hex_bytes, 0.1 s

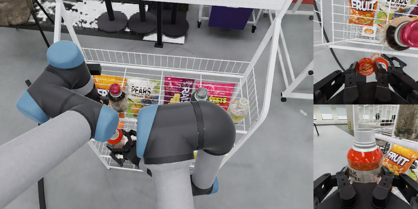R -165 864 310, -77 26 58, 60 0 80, 62. L -219 711 360, 0 100 -1, 100 0 0, 36. Camera 1071, -1 88 47, 100 1 0

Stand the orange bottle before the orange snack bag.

7CF8178337DC800807BC38377DB8287FE80289DFFF
